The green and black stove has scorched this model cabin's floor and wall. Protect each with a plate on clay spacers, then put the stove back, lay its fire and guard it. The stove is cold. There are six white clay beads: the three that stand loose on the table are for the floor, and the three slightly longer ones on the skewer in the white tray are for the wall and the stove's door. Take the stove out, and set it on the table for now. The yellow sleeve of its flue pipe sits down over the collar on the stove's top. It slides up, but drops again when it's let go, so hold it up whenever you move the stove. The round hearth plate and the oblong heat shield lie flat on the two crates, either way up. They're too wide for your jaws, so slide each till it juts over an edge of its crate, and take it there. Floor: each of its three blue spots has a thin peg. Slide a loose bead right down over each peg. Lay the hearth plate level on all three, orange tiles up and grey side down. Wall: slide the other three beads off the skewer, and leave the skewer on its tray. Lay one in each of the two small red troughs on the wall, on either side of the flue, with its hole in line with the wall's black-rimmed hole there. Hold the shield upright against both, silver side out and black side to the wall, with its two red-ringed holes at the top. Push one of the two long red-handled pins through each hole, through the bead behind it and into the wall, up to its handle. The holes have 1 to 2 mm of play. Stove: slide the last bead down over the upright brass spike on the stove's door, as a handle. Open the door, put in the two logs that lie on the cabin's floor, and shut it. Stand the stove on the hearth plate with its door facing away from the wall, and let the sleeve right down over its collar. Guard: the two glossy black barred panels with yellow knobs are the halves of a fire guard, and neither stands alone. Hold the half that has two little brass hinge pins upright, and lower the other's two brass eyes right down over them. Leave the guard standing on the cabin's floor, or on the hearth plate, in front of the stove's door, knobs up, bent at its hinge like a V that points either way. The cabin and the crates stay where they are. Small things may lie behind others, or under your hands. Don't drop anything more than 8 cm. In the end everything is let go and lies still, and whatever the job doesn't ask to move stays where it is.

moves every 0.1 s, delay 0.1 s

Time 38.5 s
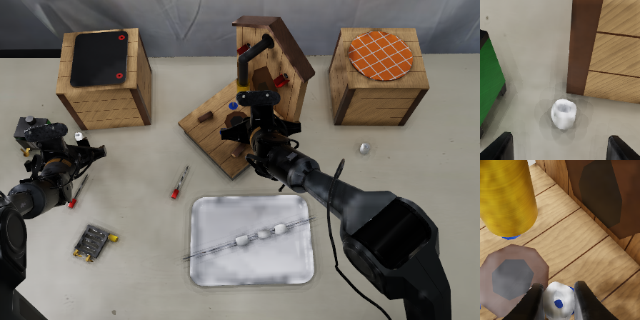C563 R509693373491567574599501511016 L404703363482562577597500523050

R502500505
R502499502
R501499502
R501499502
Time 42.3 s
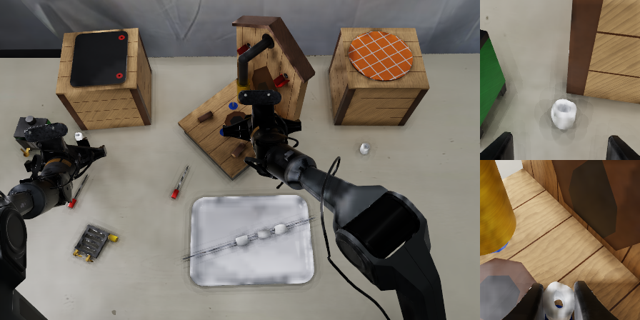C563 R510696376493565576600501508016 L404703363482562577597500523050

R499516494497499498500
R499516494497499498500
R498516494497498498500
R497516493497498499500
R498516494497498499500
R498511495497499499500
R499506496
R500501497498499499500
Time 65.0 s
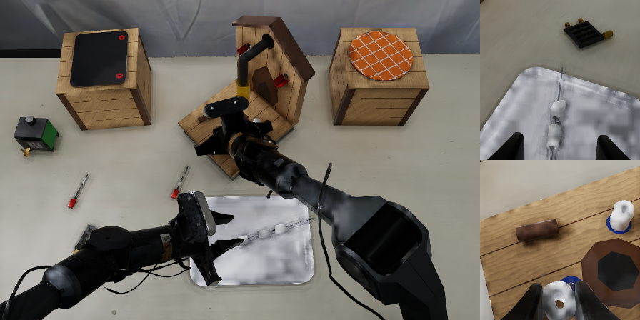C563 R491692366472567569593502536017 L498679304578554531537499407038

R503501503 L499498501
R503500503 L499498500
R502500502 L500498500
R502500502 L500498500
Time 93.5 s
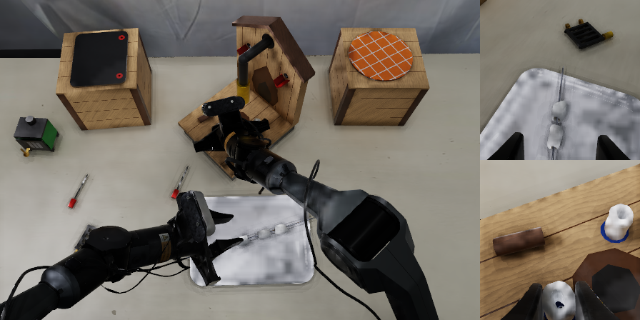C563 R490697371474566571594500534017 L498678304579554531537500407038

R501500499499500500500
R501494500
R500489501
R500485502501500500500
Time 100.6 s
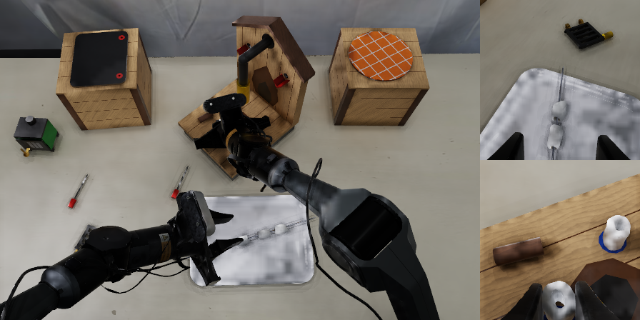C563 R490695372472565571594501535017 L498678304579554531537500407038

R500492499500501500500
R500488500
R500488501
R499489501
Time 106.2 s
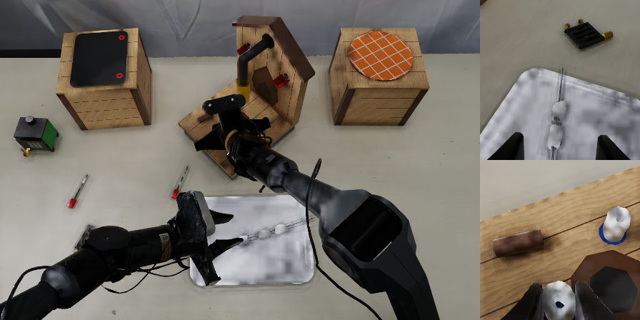C563 R490696371474566570594500534017 L498678304579554531537500407038

R499490502
R499490502
R499490502
R499490502
R499490502
R499492502
R499495502
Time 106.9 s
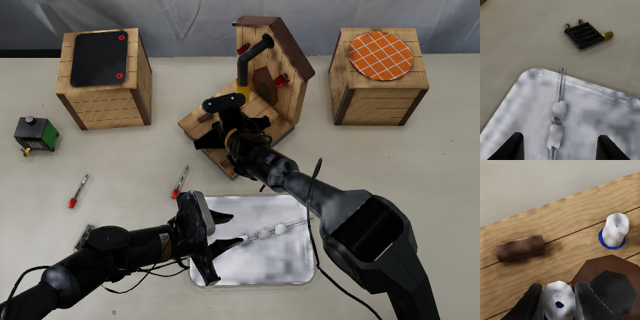C563 R490694371474565571594500534017 L498678304579554531537500407038

R500496501
R500497501
R500497501
R500497501
R500497501
R500498501
R500497501
R500498501
R500498501
R500498501
R500498501
R500499498498500500500
R500500494496500498500
R500500495497499498500
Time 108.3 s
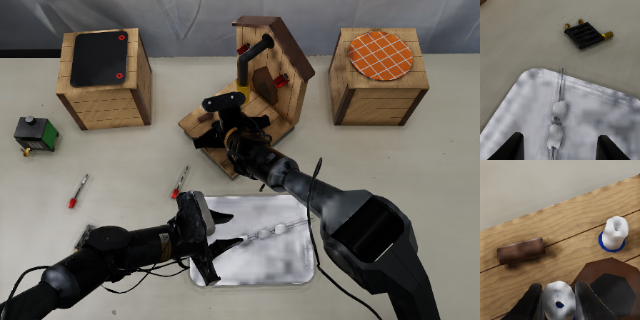C563 R490694371474566570594500534017 L498678304579554531537500407038

R500500496
R498500498
hold
hold
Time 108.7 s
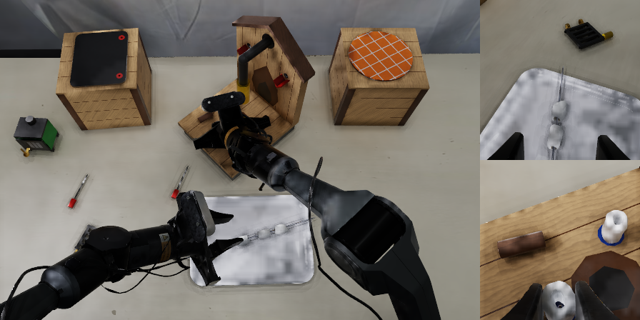C563 R491694370475567569594500534017 L498678304579554531537500407038

hold
hold
hold
hold
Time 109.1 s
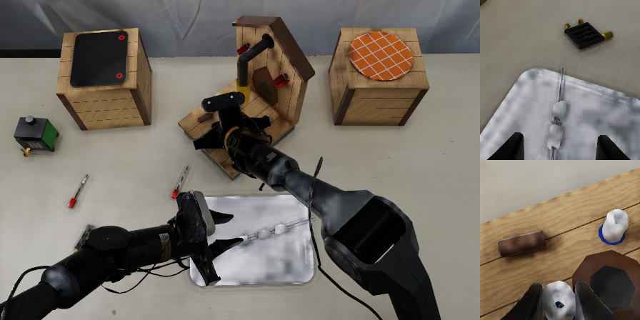C563 R490694370475568569594500535017 L498678304579554531537500407038

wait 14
R500502500
R500504500
R500506500
R500508500
R500510500
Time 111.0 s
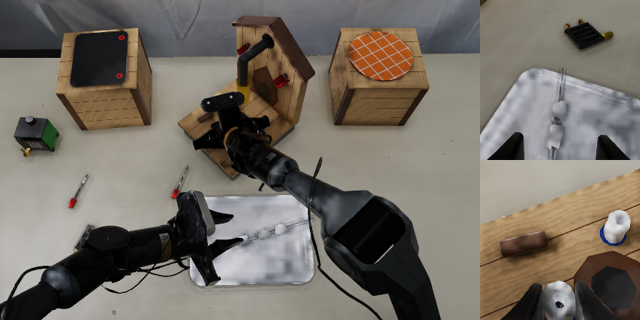C563 R490694370475567570594500534017 L498678304579554531537500407038

R500512499
R500514499
R500516498
R501518498
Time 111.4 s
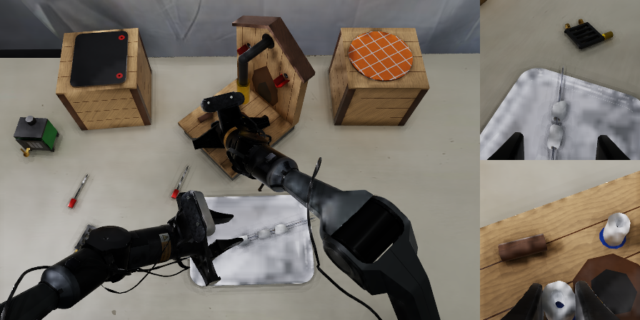C563 R490694371474566570594500534017 L498678304579554531537500407038

R502521498
R503522498
R503522498
R502518498
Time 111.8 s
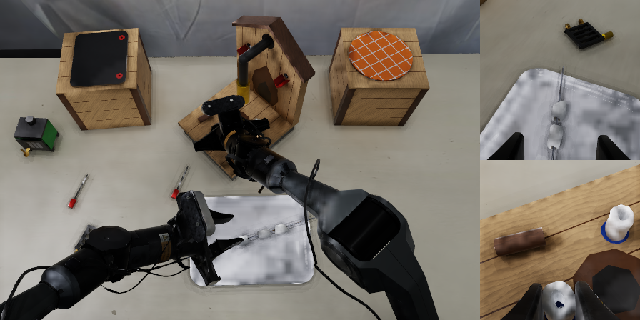C563 R490697371474566571594500534017 L498678304579554531537500407038

R502517497
R502517497
R503517497
R502517497
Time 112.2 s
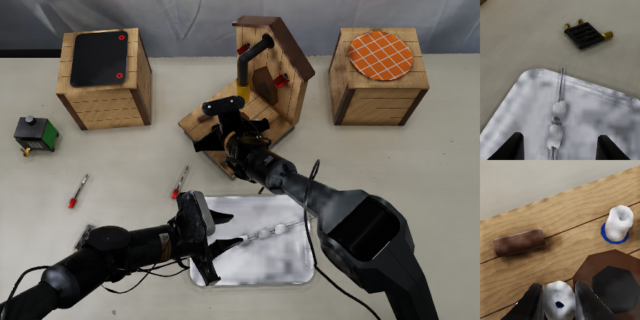C563 R490697371474565571594500534017 L498678304579554531537500407038

R502517497
R503517497
R503517497
R502517497
R502517497
R502517497
R503517497
R502517497
R502512498
R502506498498500499500
R501500499
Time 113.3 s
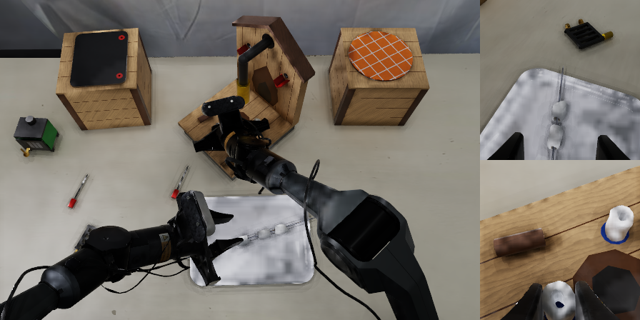C563 R490697371474566571594500534017 L498678304579554531537500407038

R501495500500500500500
R500490501
R500486501
R501488501
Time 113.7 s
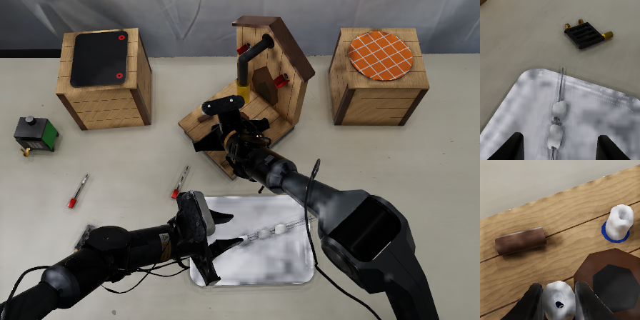C563 R490695371474566570594500535017 L498678304579554531537500407038

R501493501
R502497501
R503499501
R502500501
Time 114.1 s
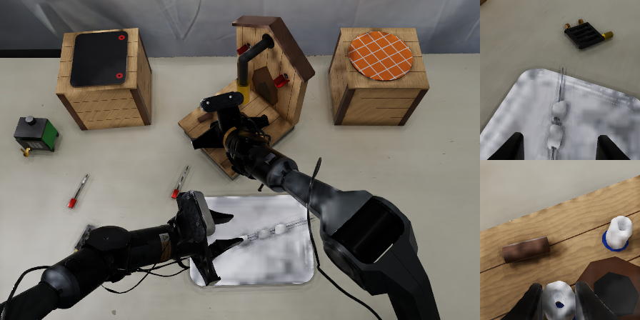C563 R490693371474566570594500535017 L498678304579554531537500407038

R502500501
R502499501
R502500501
R502500501
R502500501
R502500501
R502500501
R502500501
R505501500499501500500
R507502498498500500500
R506502498
R505502498
R503504498
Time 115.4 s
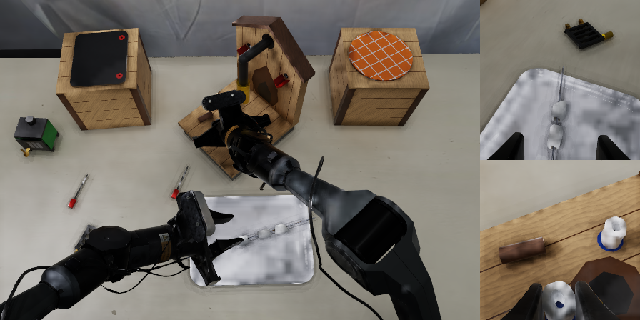C563 R490693371474566570594501534017 L498678304579554531537500407038

R503505498
R503504498
R503504498
R503504498
R503505498
R503504498
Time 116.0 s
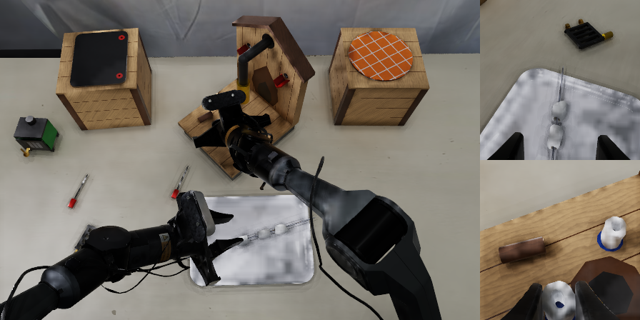C563 R491693370474567570594500535017 L498678304579554531537500407038

R502503499
R501502499
R501502499
R501502499
R501502499
R501502499
R501502500
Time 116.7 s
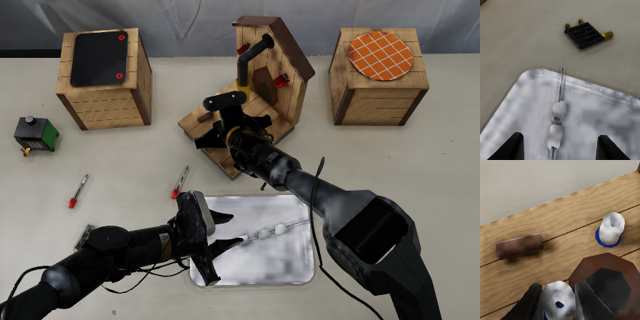C563 R491693370474567570594500534017 L498678304579554531537500407038

hold
hold
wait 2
R499503500
R499505499
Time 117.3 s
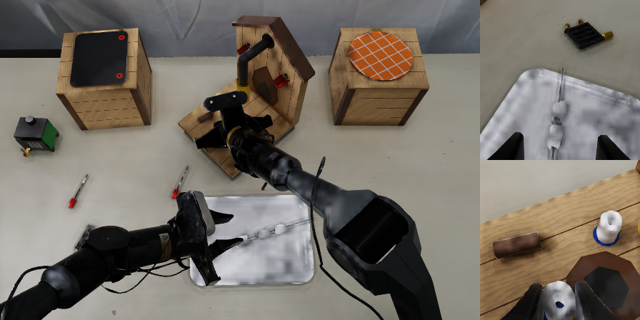C563 R491694370474567570594500534017 L498678304579554531537500407038

R500507499
R500508500
R499509500
R499510500
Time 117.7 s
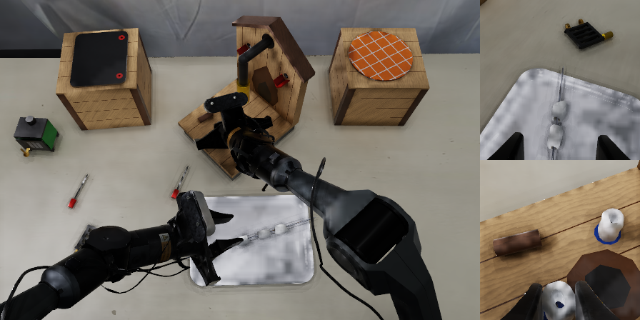C563 R491694370474567570594501535017 L498678304579554531537500407038

R500512500
R500513500
R499515499
R498516499
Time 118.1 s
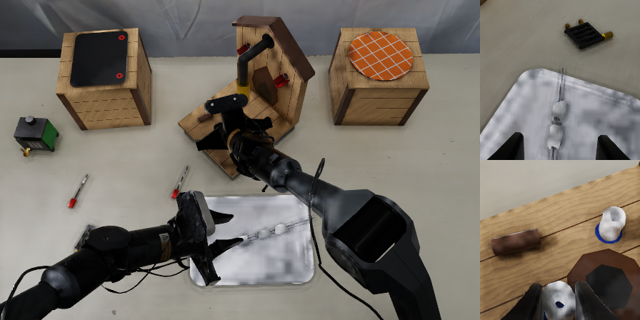C563 R491696371473566570594501535017 L498678304579554531537500407038

R498519498
R498520498
R500518498
R500514498
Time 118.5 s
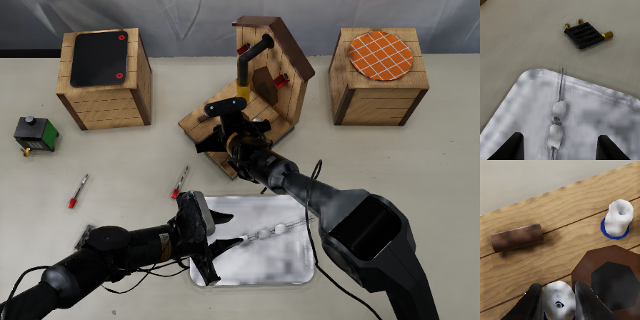C563 R491699370473566570594501535017 L498678304579554531537500407038

R500509498
R500508498
R500508498
R500508498
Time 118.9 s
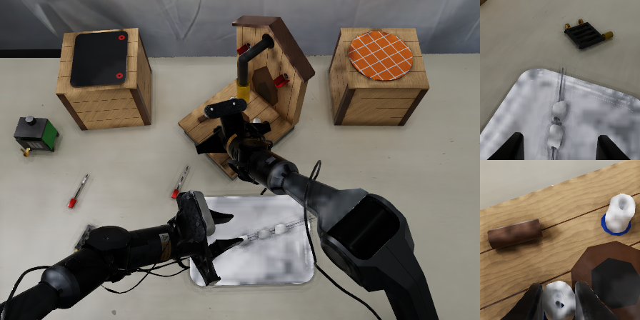C563 R491699371473566570594501535017 L498678304579554531537500407038

R500508498
R500508498
R500508498
R500507499
R500507499
R500507498
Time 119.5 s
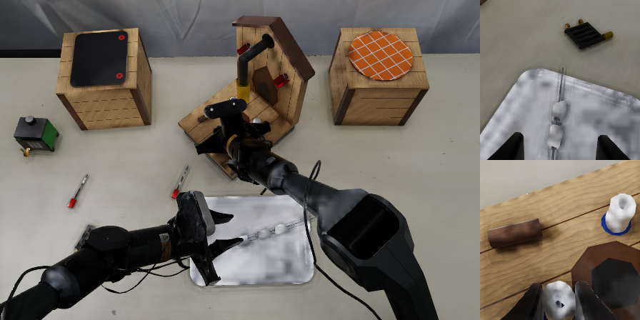C563 R491699371473566570594501535017 L498678304579554531537500407038

R500507499
R500507498
R500507499
R500507498
R500507498
R500507499
R500503499
R500500500500500500500
R500500500500500500514
R500500500500501501514
R500500500500500500509
hold
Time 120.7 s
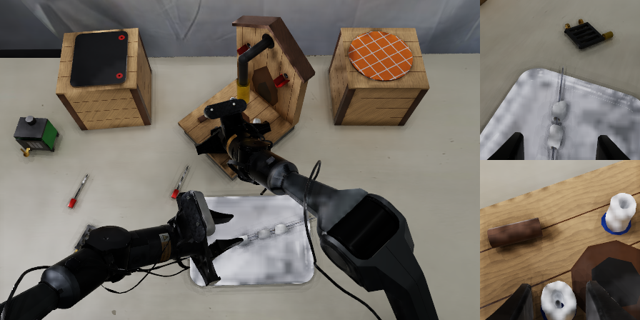C563 R491699370473566570594501535030 L498678304579554531537500407038

hold
hold
R502491494
R505482488
R511477481497505502500
